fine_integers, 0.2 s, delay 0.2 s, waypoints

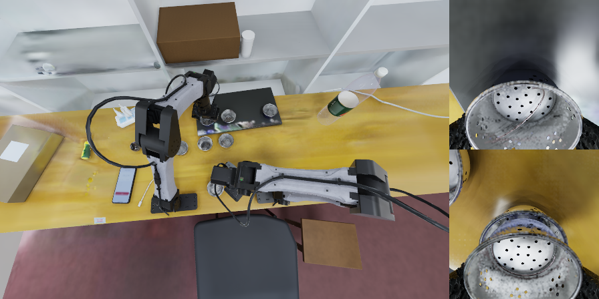R 46 -58 68, -1 -1 -100, 67 -74 0, 74. L 383 64 56, 0 0 -100, -22 -97 0, 74. Camera 0 0 700, 32 -1 -95, -9 -100 -2
4614,-5790,6816,29315,11223,-201,7410,38289,6373,5558,-31186,3532,83,7409

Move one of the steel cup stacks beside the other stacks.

4647,-5760,6750,29309,11122,-218,7028,38285,6379,5553,-31195,3677,71,6984
